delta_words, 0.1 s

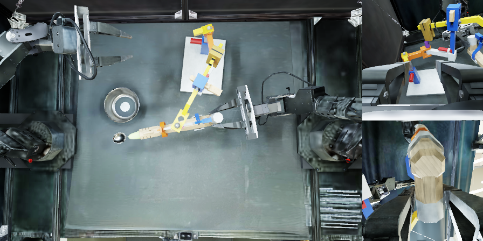R 75 699 60, -98 7 -19, 19 0 -98, 28. L -138 554 215, 95 29 5, -3 25 -97, 36. Camera 855, -2 100 8, 100 2 0

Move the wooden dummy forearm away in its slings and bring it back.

R right 7 down 5 near 4 ccw 2 tipleft 1 close 28 L right 0 tipaway 0 open 1
